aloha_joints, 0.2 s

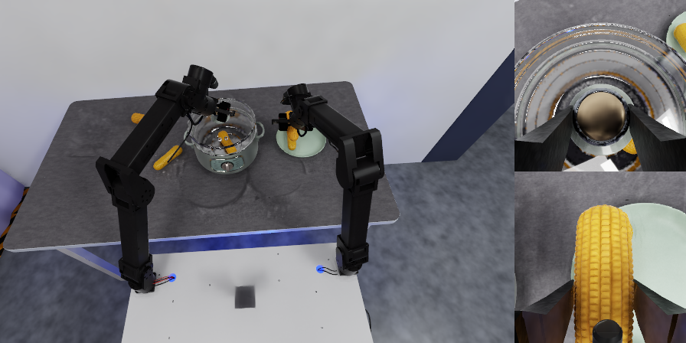R joints 13 113 91 -37 2 15, 484 -199 118, 52 8 -85, -1 -99 -10, 46. L joints -29 119 125 -58 0 0, 468 56 231, 55 -29 -78, -47 -88 0, 46. Camera -199 -40 860, 55 -2 -83, -7 -100 -3
[-0.498, 2.070, 2.176, -1.006, 0.000, -0.005, 0.52, 0.231, 1.965, 1.593, -0.647, 0.042, 0.263, 0.52]

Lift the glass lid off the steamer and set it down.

[-0.487, 1.895, 1.936, -0.941, -0.002, -0.004, 0.01, 0.303, 1.968, 1.680, -0.725, 0.054, 0.246, 0.01]
